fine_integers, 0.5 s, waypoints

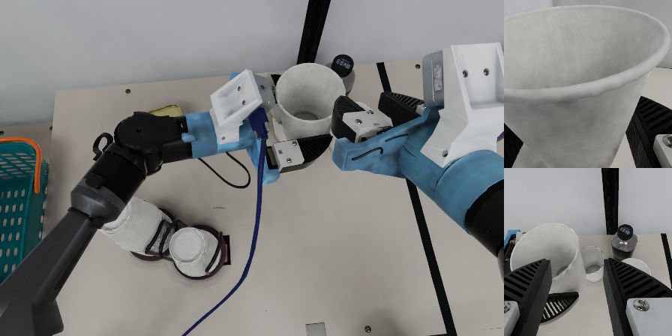R 348 -191 361, 79 18 -58, 9 -98 -18, 44. L 391 -150 261, 18 -96 -23, -98 -18 1, 72. Camera 166 -40 720, 32 -3 -95, -11 -99 -1
34803,-19106,36111,-26264,22,-13168,4445,39110,-14993,26124,15301,-12580,12011,7211

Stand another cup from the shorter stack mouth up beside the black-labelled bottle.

34916,-19136,36090,-26301,18,-13172,4368,38914,-15187,25909,15232,-12733,11998,6160
